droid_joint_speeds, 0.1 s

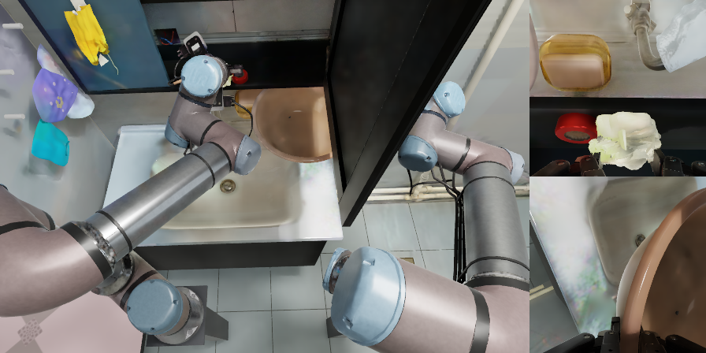R joints 64 -107 126 -114 -53 -2, 458 -203 249, 34 50 -80, 25 77 59, 16. L joints 52 -95 114 -152 -62 -27, 608 157 362, 77 0 -64, -1 100 0, 50. Camera -98 32 1008, 48 1 -88, -2 -100 -2

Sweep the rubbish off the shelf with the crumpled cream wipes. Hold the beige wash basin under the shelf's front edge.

[0.00, 0.00, 0.00, 0.00, 0.00, 0.00, 1.00, -0.08, 0.03, -0.04, 0.04, 0.05, -0.07, 0.88]
